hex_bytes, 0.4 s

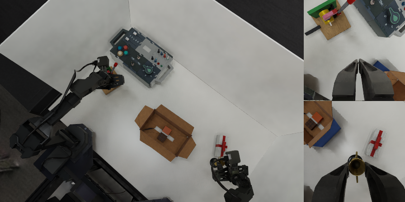R 329 1036 -62, -12 90 41, 98 6 16, 27. L -176 1016 310, 16 97 20, 98 -18 7, 0. Camera 1269, 1 98 22, 100 -1 0

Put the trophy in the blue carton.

C2A5E880D8057647B5BFD800800800800800800FE5
